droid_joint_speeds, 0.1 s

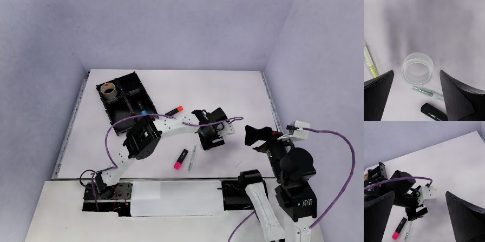R joints 9 11 55 -49 6 23, 136 -286 336, 100 4 -9, 1 -93 -38, 82. L joints -64 133 109 -44 6 15, 227 -152 36, 8 -38 -92, -98 -20 0, 74. Camera -183 2 942, 51 -3 -86, -2 -100 2

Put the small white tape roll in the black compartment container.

[0.00, 0.00, 0.00, 0.00, 0.00, 0.00, 0.00, 0.00, -0.02, -0.02, 0.01, 0.00, 0.00, 0.10]
